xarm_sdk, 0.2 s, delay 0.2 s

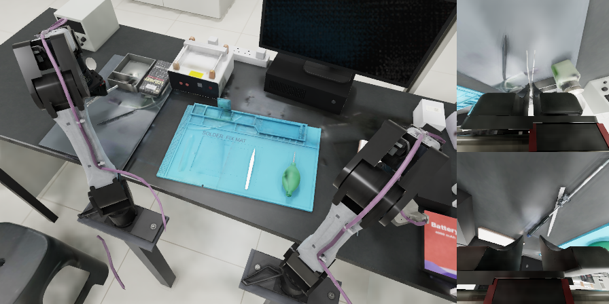R 324 -361 42, 7 -4 -100, -57 82 -7, 36. L 328 501 77, 10 9 -99, 34 93 12, 5. Camera -199 -146 783, 53 21 -82, 36 -93 0
right.set_servo_cartesian([323.5, -360.7, 42.4, -175.8, 2.2, -145.3])
right.set_gripper_position(354)
left.set_servo_cartesian([327.7, 500.8, 76.8, 173.3, 3.6, 159.7])
left.set_gripper_position(45)

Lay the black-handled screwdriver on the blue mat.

right.set_servo_cartesian([324.0, -349.3, 8.7, -181.2, -0.7, -143.4])
right.set_gripper_position(360)
left.set_servo_cartesian([307.8, 375.1, 77.5, 175.7, 1.9, 129.1])
left.set_gripper_position(0)
